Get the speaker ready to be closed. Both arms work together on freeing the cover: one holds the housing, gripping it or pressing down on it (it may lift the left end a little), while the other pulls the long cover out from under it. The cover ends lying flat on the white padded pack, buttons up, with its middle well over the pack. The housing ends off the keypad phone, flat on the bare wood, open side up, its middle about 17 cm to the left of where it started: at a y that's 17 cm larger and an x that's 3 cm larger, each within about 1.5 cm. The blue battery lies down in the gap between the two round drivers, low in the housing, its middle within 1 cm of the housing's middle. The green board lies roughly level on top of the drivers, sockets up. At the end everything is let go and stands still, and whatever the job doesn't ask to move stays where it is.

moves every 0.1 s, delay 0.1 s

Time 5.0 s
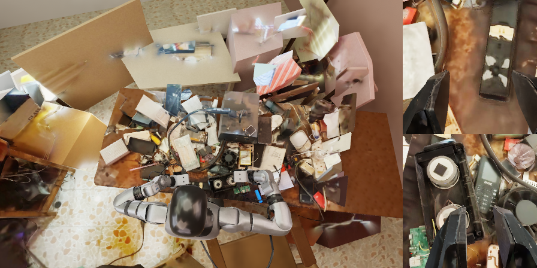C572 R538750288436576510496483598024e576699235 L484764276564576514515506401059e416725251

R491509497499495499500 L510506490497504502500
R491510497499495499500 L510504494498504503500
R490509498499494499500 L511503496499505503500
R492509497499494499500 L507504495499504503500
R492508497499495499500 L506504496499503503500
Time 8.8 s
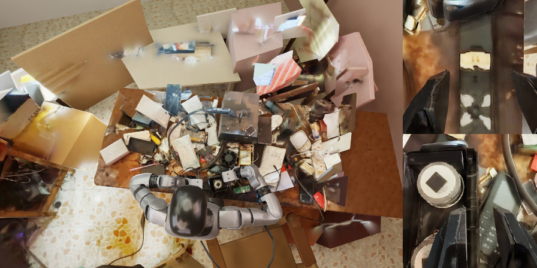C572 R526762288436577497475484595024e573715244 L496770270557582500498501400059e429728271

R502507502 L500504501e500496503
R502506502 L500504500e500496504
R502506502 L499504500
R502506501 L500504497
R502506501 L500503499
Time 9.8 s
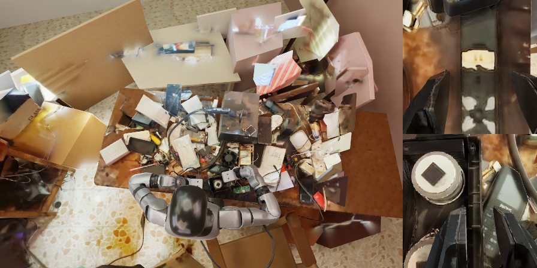C572 R527766289436577496475484595024e573717244 L496772271556583500498502400059e429727271

L499504499
L500504499
L499504499e500497503
L499504499e500497503
L498505498
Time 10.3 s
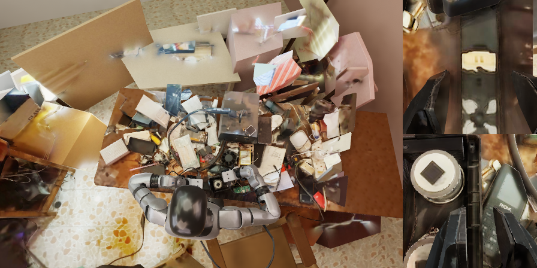C572 R527766289437577497475483595024e573717244 L496773271558582500497502400059e429727271

L500500500500500500500
L500500500
hold
hold
hold
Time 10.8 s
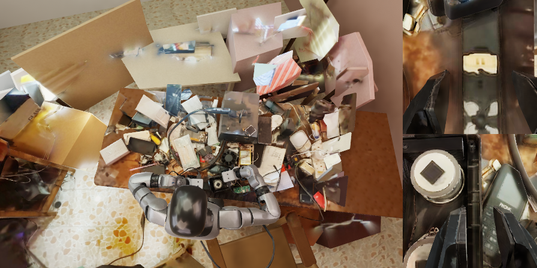C572 R527766289437577497475483595024e573717244 L497773271558582500497503400059e429727272

hold
R500500500500500500475 L499500499500500500460
R500500500500500500475 L499500499500500500460
R500500500500500500489 L500500501500500500460
L500500500500500500464
L500500500500500500464
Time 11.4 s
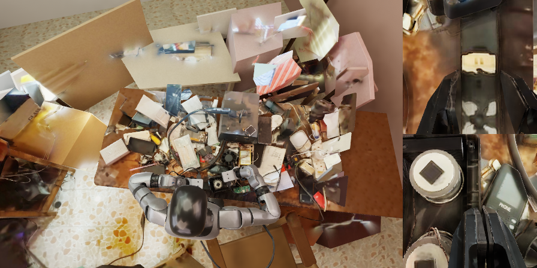C572 R527766289437577497475483595003e573717244 L497773271558582500497502400037e428726272

L500500500500500500464
R500499500500500501498 L495500500
R501498500499500502498 L489500500
L485499500
L486499498
L491499497
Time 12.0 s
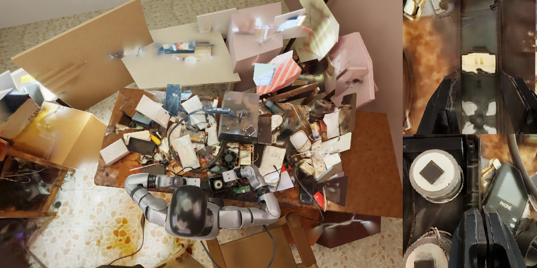C572 R527766289436577496475484596003e573717244 L491773272557582501498502400037e424723270

R498499501 L491498497
R498499501 L489497497
R499499501 L490497498
L495492499
L497487499
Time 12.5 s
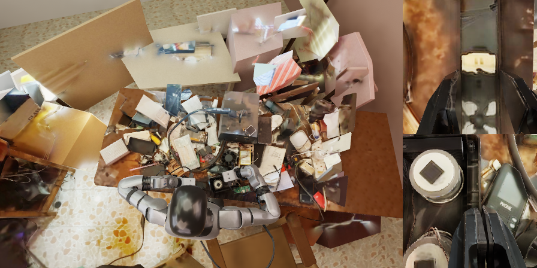C572 R527766289435576496475484596003e573717244 L486772271557582500498502400037e420718266

L497483501
L499485500
L500486501
L500486503
L499484506500501499490
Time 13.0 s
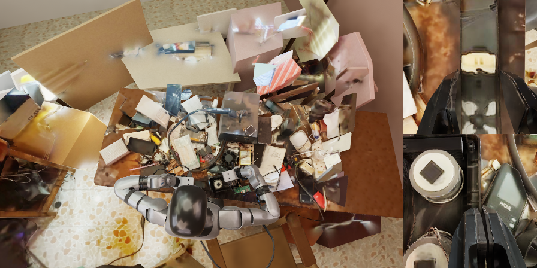C572 R527766289435576496475484596003e573717244 L485767272557582501497503400037e418714266

L499484506
L498487509500503499490
L499490512499504499490
L498493517500504499490
L498494520501504499490
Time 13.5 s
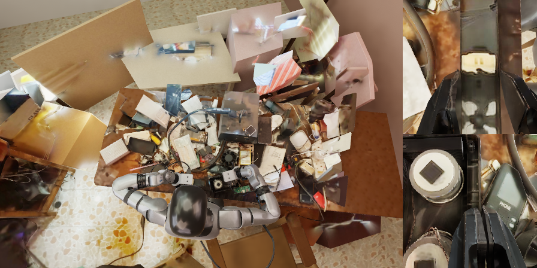C572 R527766289435576496475484596003e573717244 L484761276557582496493501400037e418710267

L498496519501505499490
L498497520502505499490
L498499519502505500490
L497499520501505500490
L498499514501504500490
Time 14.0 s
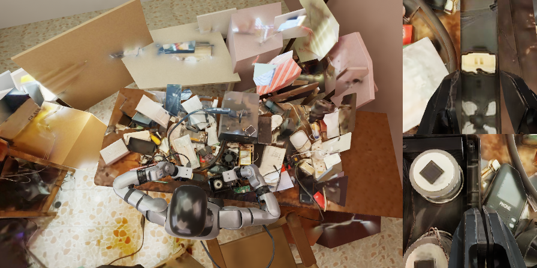C572 R527766289435576496475484596003e573717244 L483760283557581492485500401037e419710269

R498497499 L498499515501504499490
R497494499 L499498516501506499490
R496492498 L498498520502506499490
R498493499 L498498518502506500490
R493495498 L497498518502506500490
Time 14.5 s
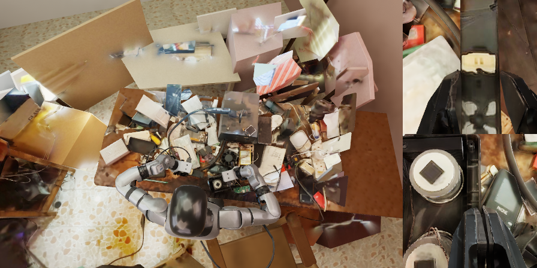C572 R526763289435576496475483595003e573716244 L483761289557581487477500403037e421711271

R489496498498502499498 L498497519502507500490
R485496497498502499498 L497497520502507499490
R489499497 L498497515502505499490
R489501496498501499498 L498497513502504500490
R487502496498502499498 L499497512502504500490
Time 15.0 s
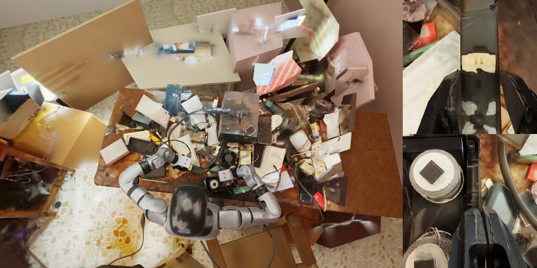C572 R521762289435576497477485596003e573716246 L482761294556581481469499405037e424712274

R484502496497502498498 L499496514502505499490
R484503496497501498498 L498496514502505499490
R484503496497501498498 L499496514503506499490
R485504495497502498498 L499496513503506499490
R484504495498502498498 L499496513502506499490
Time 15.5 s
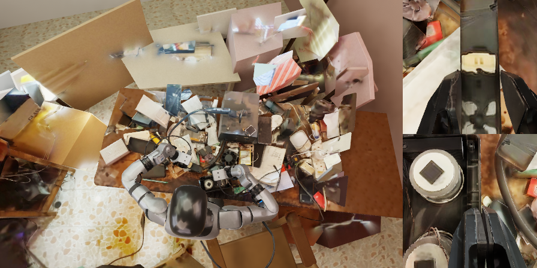C572 R514762288436576496480489597003e571719249 L481761298554581477461500408037e426713277

R486504496498501498498 L499496512502504500490
R486504496498501497498 L499496512502504500490
R486503496498501497498 L499495512502505499490
R485503495498502498498 L499495513502506499490
R489504496 L499495511502504499490
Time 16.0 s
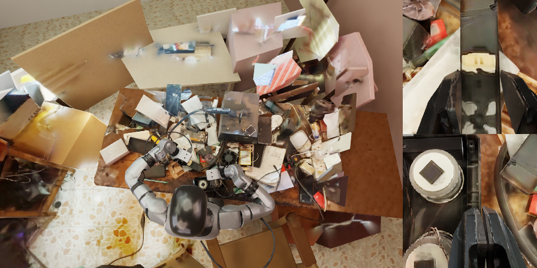C572 R507762287436577495482492598003e569722253 L481761301552580472454499411037e429714279

R488504496498501498498 L499495511503504499490
R487503497 L499495511502504499490
R484502496498501498498 L500495513502505499490
R491503496 L500495510502503499490
R490503497 L499495510503504500490
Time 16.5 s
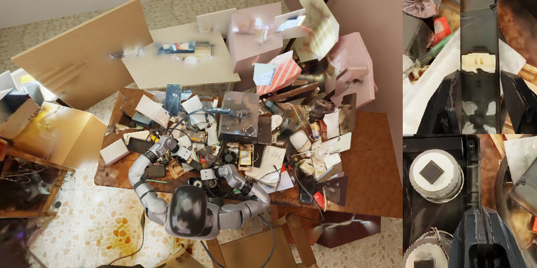C572 R501763287437577494484495599003e565725256 L480761304551580469449499414037e432715281

R488503497499501498498 L499494511503505500490
R485502497 L499495512502504499490
R487503496499501497498 L499495512502504499490
R487503497499502497498 L499495512502504499490e510492508
R488503497 L499494511503504499490e510491508
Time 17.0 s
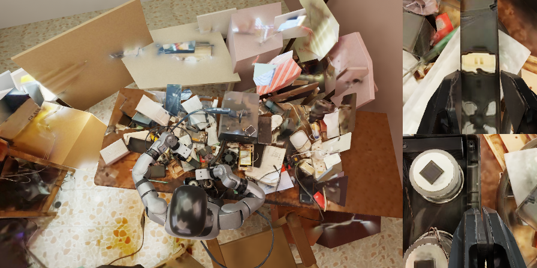C572 R495763286438578493486498599003e561728261 L480761307548581466442500418037e436715283

R490503497499501498498 L499494509501504498490
R490503497 L501495507501503498490
R489502498500500499498 L501494509501503498490
R493503498 L501494508
R495504499 L501494508502502498490
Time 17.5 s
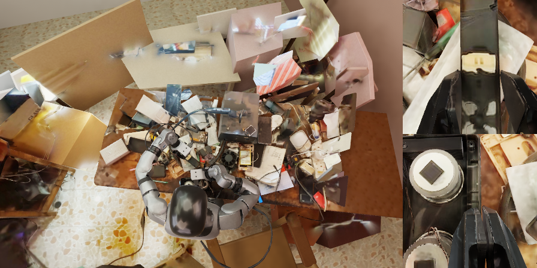C572 R490764285439578492487500599003e556730264 L479762309546581463438499422037e440714286

R495504500500501499498 L501493509502502498490
R493504499 L502493509502502498490e510492506
R493504500 L502493509502501498490e509492506
R496503500 L501494506
R497503500 L501497505501501499490
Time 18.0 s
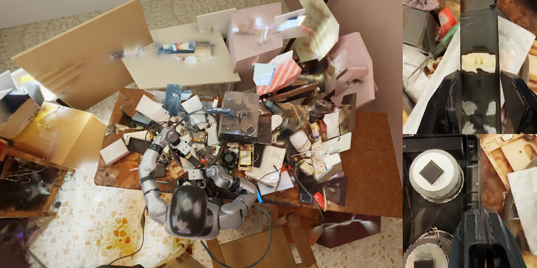C572 R488765285439579492489501599003e554731265 L479762310545581461435500424037e443714287

R497504499 L501497506
R496505499501500499498 L501497508
R495505499 L501497508502501499490
R496505499 L501496507
R497505499 L501497506502500498490
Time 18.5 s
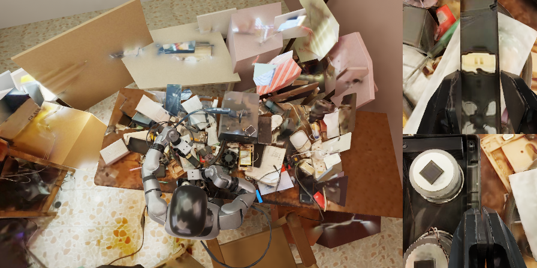C572 R487767285439579492490502599003e553732265 L479763311543581460433499426037e446715288

R497505499 L500498505
R497505499 L502500505
R497504498 L501499505
R497505498 L501499505
R497505498 L501500504
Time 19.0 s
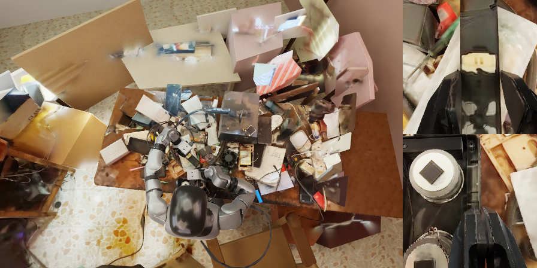C572 R487769285440580493490501600003e553733265 L479764312543581460433500426037e449716288

R497505498 L502500503
R497503498 L501499503
R497501498 L501499503
R497500498 L501499503
R498500498 L501499503
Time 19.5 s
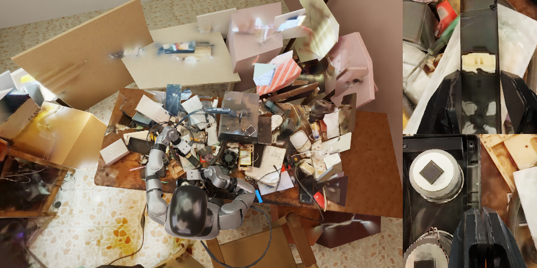C572 R487770285440579493490501600003e552733264 L479764312544581460432501426037e450716288

R498500498 L501499502
R498500499 L501499502
hold
hold
hold
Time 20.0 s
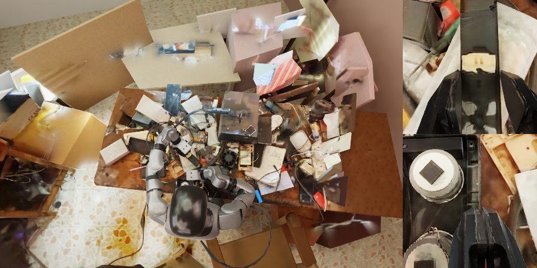C572 R486770285440580493490501599003e552733264 L479764312545580461433501426037e450717288

hold
R500499500500500500522 L500499500501501500523
R500499500500500500522 L500499500500501500523
R501499500499500499515 L500497500500500500518
L500495501
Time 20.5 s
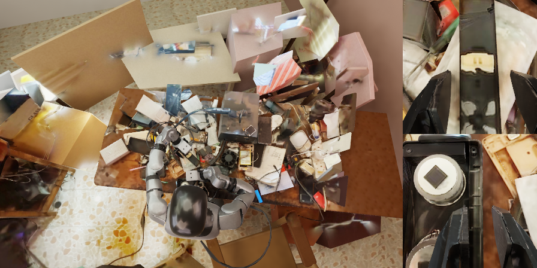C572 R486769285439579493488500599022e552733265 L479764312544581461433501426057e450716288

R503491501 L497480500
R504482502 L495465499
R507474501 L490452496
R512472501 L490448491
R510482501 L493467492
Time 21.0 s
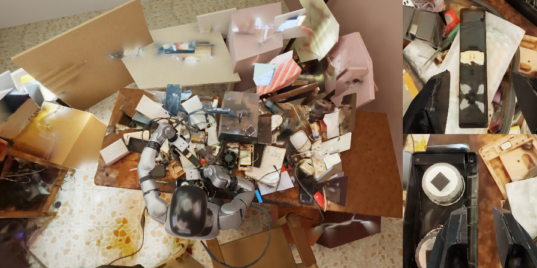C572 R487761285439579492488500599023e552731267 L475748313544582464434503425058e442707288

R506493501 L498489492497501499500
R503500501 L501501496
R503501501
R503501501
R502501501 L501498501
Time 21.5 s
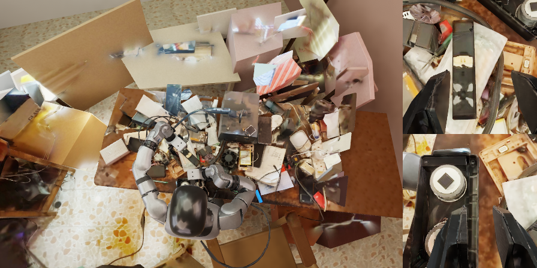C572 R488759285439579492488500599023e553730268 L474746311544581460433500426058e439702287

R502501501 L501498501
R501501501 L501498501
hold
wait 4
R509500499501496499509
R516499497502491498509
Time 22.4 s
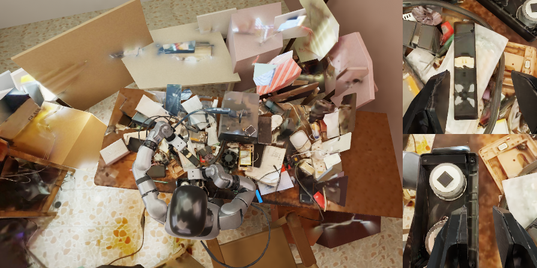C572 R490759285441580492488501599027e555728267 L475745311544581461433501426058e439702287

R525497493503484498505
R529496490503479498500
R532497489503476498500
R532496489503475498500
R533496491503475497500
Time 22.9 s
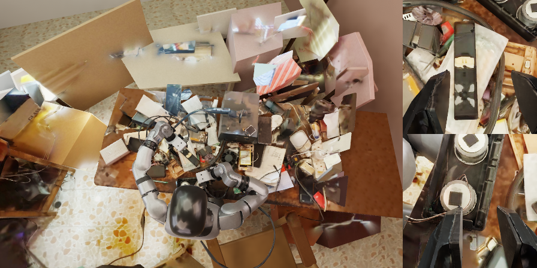C572 R503759282449584480461499592031e565719263 L475745311544581461433501426058e439702287

R534496492504476497500
R534496493504476497500
R535496493504476497500
R536497493504476497500
R538498493504477497500e509477491
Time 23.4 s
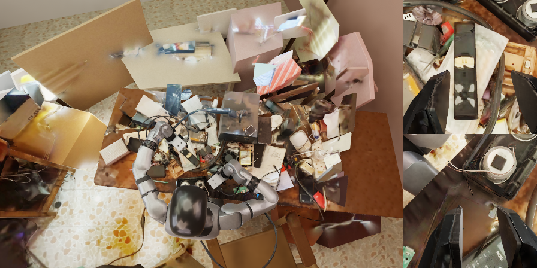C572 R517757277464588469432497573031e571711257 L475745311544581461433501426058e439702287

R538498493504477496500e507476492
R538499491502476496500
R537500488501476497500
R541501490502477496500
R542502491503477496500
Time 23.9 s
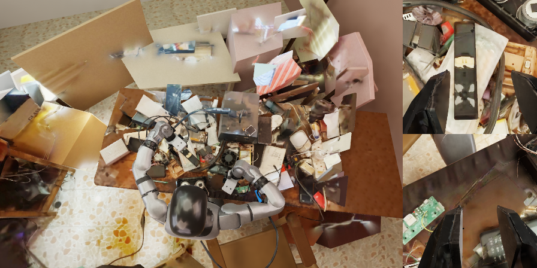C572 R534757273482592465410499545031e573703254 L475745311544581461433501426058e439702287

R541502493504477496500e502484495
R542502493504477496500e501484495
R542503490502477495500
R540505488501478496500
R540504490502479495500
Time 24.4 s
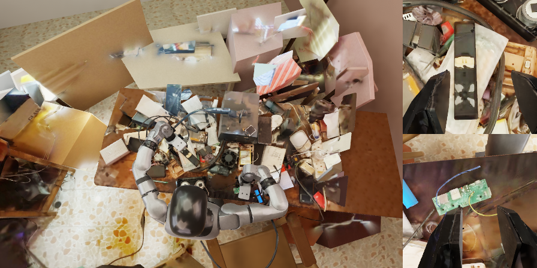C572 R550758268500594467401504511031e574698251 L475745311544581461433501426058e439702287

R538502492503481496500
R536501494503482496500
R533501495503483496500
R531502497503485495500
R520501500502491497500
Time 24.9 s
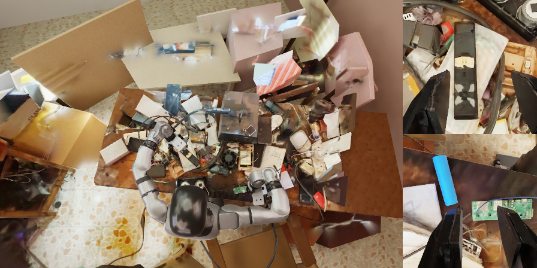C572 R564760263513595473402508484031e575698247 L475745311544581461433501426058e439702287

R517504501502492497500
R515507498501492497500
R516506497501493496500
R512506499501495497500
R510507500500496497500
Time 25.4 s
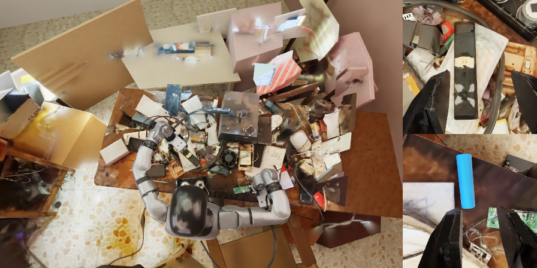C572 R568763263517596478404510473031e575698246 L475745311544581461433501426058e439702287

R509507499500496497500
R507506497499497498500
R506506496499497498500e500495499
R505506498e499493501
R506507497500498498500
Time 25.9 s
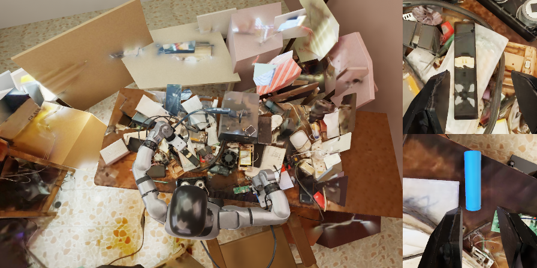C572 R570765264520596480406513468031e575699246 L475745311544581461433501426058e439702287

R506507494
R506504495
R505501496
R504500496
R504500496
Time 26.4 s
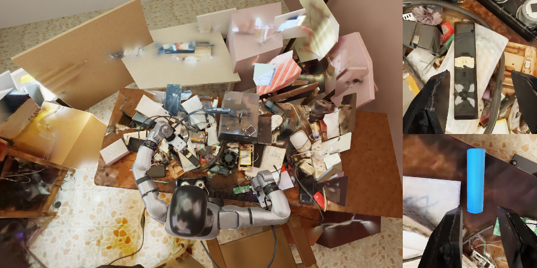C572 R570767264520596481407513466031e575698246 L475745311544581461433501426058e439702287

R504500496
R504500496
R503500496
R503500497
R502500498
hold
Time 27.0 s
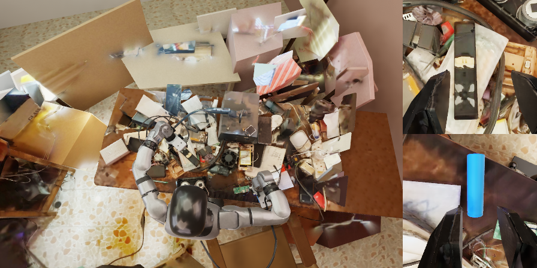C572 R571767263521596480407513467031e575698245 L475745311544581461433501426058e439702287

hold
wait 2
R502504500
R503508501
R502507501
R501507501
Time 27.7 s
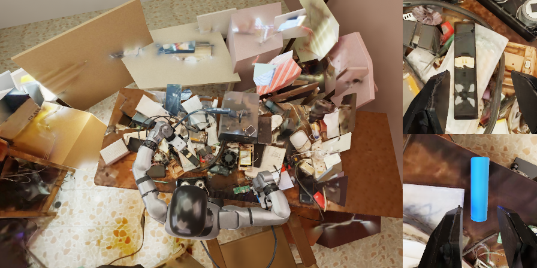C572 R572769263521596479407514467031e575699246 L475745311544581461433501426058e439702287

R500507500e499498504
R500508501e499498505
R499506500
R500507498
R500507500
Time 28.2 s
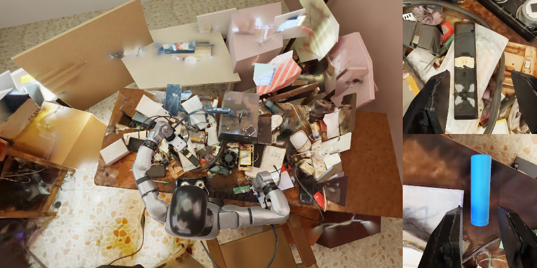C572 R573771263521595479407514467031e575699246 L475745311544581461433501426058e439702287

R499507501
R499506501
R498504501
R498503501
R498502500e499497503
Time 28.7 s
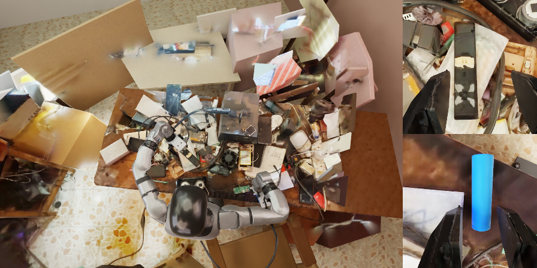C572 R573773263521595479407514467031e575700247 L475745311544581461433501426058e439702287

R498501500e499497503
R498501500
R497502498
R498500501
hold
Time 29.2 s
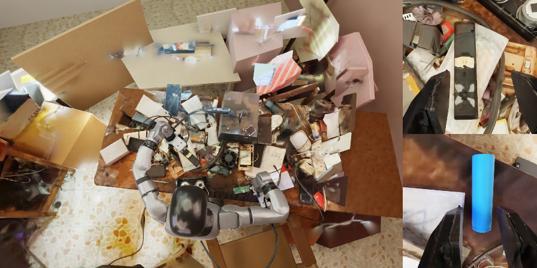C572 R573773263522595479407514467031e575700247 L475745311544581461433501426058e439702287

hold
hold
R500500500500501500468
R500500500500501500468
R501500501500501500482
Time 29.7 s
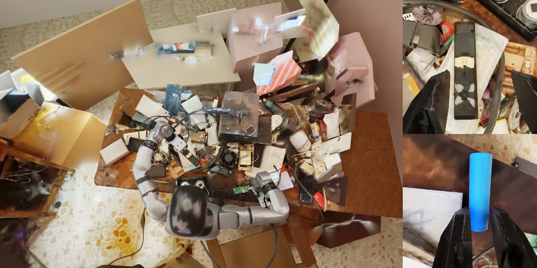C572 R572773263521596479407513467017e575700247 L475745311544581461433501426058e439702287

R501500501500500500483
R501500500500500500483
hold
hold
R501487501
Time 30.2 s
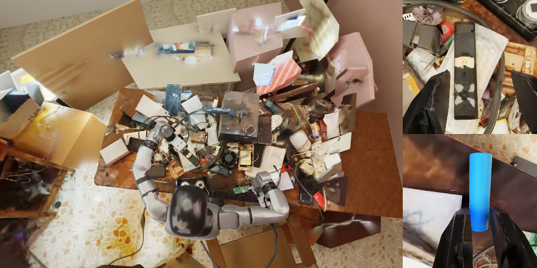C572 R572773263520596479406513467017e575698247 L475745311544581461433501426058e439702287

R500474502
R483465504500501501490
R465465504499502503490
R454478502498503504490
R453490497496504505490
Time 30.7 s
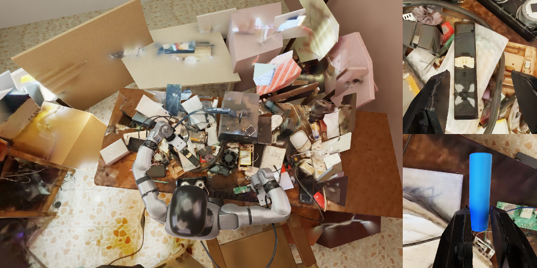C572 R566761267522596482406516468017e574695249 L475745311544581461433501426058e439702287

R454500495495505504490
R469501494496503503490
R469501495497503503490
R465501499498503503490
R455500502498504504490
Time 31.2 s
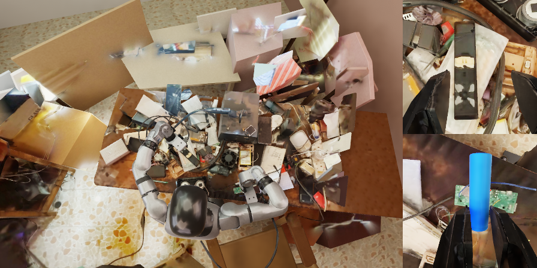C572 R550761268518596479405512472017e573697255 L475745311544581461433501426058e439702287

R470500499498503502490
R471499498498503502490
R466500500498503502490
R455499502498503504490e485506527
R471499500498503502490e488498520
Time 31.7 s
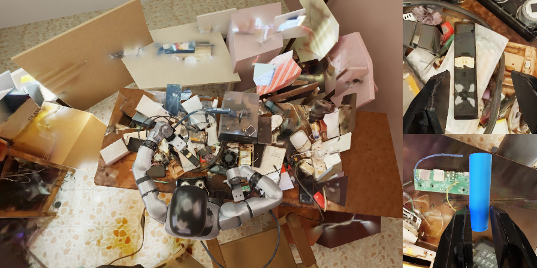C572 R535761270514596477403509476017e569702263 L475745311544581461433501426058e439702287

R472500498498503501490
R466502496497503502490
R457500499498503503490
R458498501499504502490
R457498502499504502490e471501527
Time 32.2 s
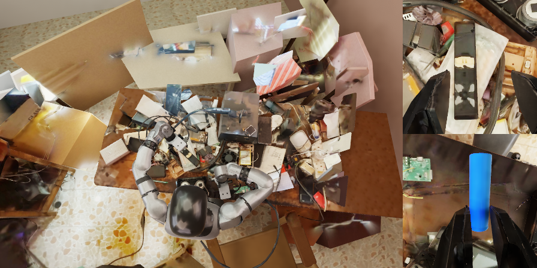C572 R522761271512596476402507479017e563704272 L475745311544581461433501426058e439702287

R462498502499503502490e472496524
R463499502498504502490
R462501500497504502490
R468499501499503502490
R469498503500503502490e473493513
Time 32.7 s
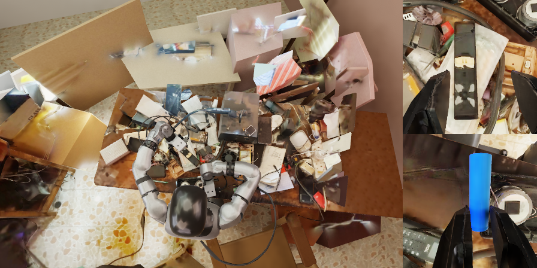C572 R505762273509596474402504483017e551705282 L475745311544581461433501426058e439702287

R467497504500503502490e471490512
R474498501
R478499500498503501490
R478498501
R477497501499501502490e479491505
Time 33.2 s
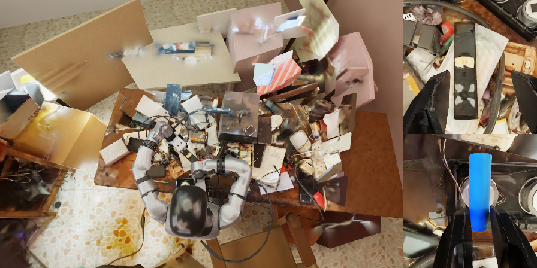C572 R495762274507596474401504486017e541704286 L475745311544581461433501426058e439702287

R480498502e482489504
R484499500
R486500498
R488499500500500502490
R489498500
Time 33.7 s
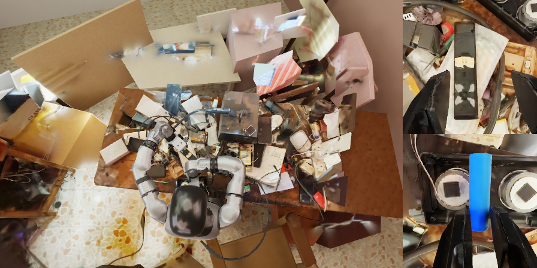C572 R489763276506596473401503488017e534703288 L475745311544581461433501426058e439702287

R491499499
R492501499e492494501
R493502500e492494501
R494502499
R494501497
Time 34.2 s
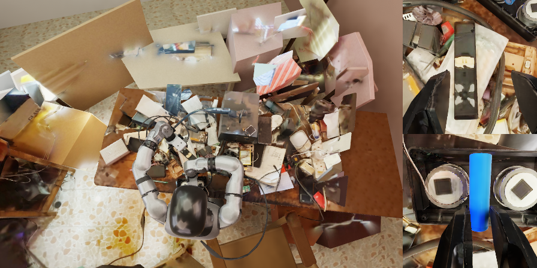C572 R487765276506596474401503488017e532702288 L475745311544581461433501426058e439702287

R494498498
R495497498
R495497498
R495497497
R495497497
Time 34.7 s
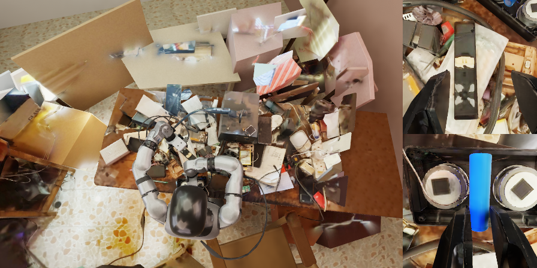C572 R487765276506596474401503488017e532702288 L475745311544581461433501426058e439702287

R496497498
R497497499
R498498499
hold
hold
